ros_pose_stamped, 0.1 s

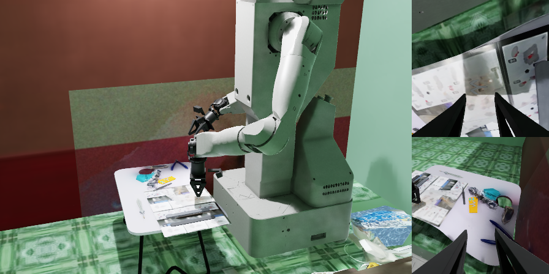R 272 -275 180, 81 31 -50, 35 -94 0, 40. L 353 50 38, -1 0 -100, 34 94 0, 41. Camera 894 1714 926, -31 -89 -34, -94 33 0
right_pose: {position: {x: 0.2716, y: -0.2753, z: 0.1800}, orientation: {x: -0.853, y: -0.156, z: -0.491, w: 0.089}}
right_gripper: {position: 0.0396}
left_pose: {position: {x: 0.3526, y: 0.0496, z: 0.0383}, orientation: {x: -0.172, y: -0.985, z: 0.001, w: 0.006}}
left_gripper: {position: 0.0414}

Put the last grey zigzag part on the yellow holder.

right_pose: {position: {x: 0.2702, y: -0.2725, z: 0.1793}, orientation: {x: -0.854, y: -0.154, z: -0.489, w: 0.088}}
right_gripper: {position: 0.0404}
left_pose: {position: {x: 0.3531, y: 0.0492, z: 0.0385}, orientation: {x: -0.170, y: -0.985, z: 0.002, w: 0.005}}
left_gripper: {position: 0.0423}
